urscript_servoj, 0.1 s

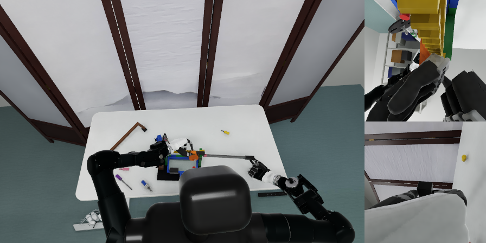R joints -5 -63 59 91 46 -1 -24, 383 -341 110, 88 43 19, 16 10 -98, 22, tips -18 140 185, -14 179 189, -25 143 149, -46 148 144, -68 151 138. L joints -98 23 25 -93 25 17 12, 407 -26 161, -26 -83 -49, 96 -24 -11, 16, tips 45 121 189, 45 179 194, 49 130 148, 69 134 140, 89 138 129. Camera -104 41 1182, 57 -2 -82, -4 -100 -1
servoj([-0.0786, -1.0912, 1.0232, 1.5893, 0.8012, -0.0153, -0.4143]) # right
rq_move(195) # right
set_thumb([-0.018, 0.140, 0.185]) # right
set_index([-0.014, 0.179, 0.189]) # right
set_middle([-0.025, 0.143, 0.149]) # right
set_ring([-0.046, 0.148, 0.144]) # right
set_little([-0.068, 0.151, 0.138]) # right
servoj([-1.7059, 0.4021, 0.4302, -1.6280, 0.4313, 0.2979, 0.2158]) # left
rq_move(214) # left
set_thumb([0.045, 0.121, 0.189]) # left
set_index([0.045, 0.179, 0.194]) # left
set_middle([0.049, 0.130, 0.148]) # left
set_ring([0.069, 0.134, 0.140]) # left
set_little([0.089, 0.138, 0.129]) # left

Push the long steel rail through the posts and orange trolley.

servoj([-0.0613, -1.1150, 1.0201, 1.5958, 0.8044, -0.0435, -0.4430]) # right
rq_move(255) # right
rq_move(255) # left
set_thumb([0.044, 0.121, 0.189]) # left
